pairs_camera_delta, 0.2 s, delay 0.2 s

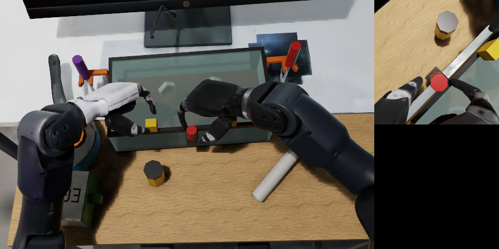R 13 16 815, -25 58 78, -75 -63 23, 38, tips 16 90 172, 17 143 187, 0 93 117, -19 97 120, -36 103 117. L -74 -8 796, 64 47 61, 28 -88 38, 34, tips -3 92 164, -3 145 176, 10 97 112, 24 100 112, 41 104 109. Camera 874, -4 -40 -91

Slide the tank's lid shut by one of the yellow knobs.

R: position x=+0 y=-1 z=-1 rotation rx=+0.2 ry=+0.0 rz=-0.1 grip=+7 thumb thumb_x=+0 thumb_y=+1 thumb_z=+0 index index_x=+0 index_y=+0 index_z=+0 middle middle_x=+0 middle_y=+0 middle_z=+0 | L: position x=-34 y=-1 z=-8 rotation rx=-1.1 ry=+5.6 rz=-4.6 grip=+6 thumb thumb_x=+0 thumb_y=+0 thumb_z=+0 index index_x=+0 index_y=-1 index_z=+0
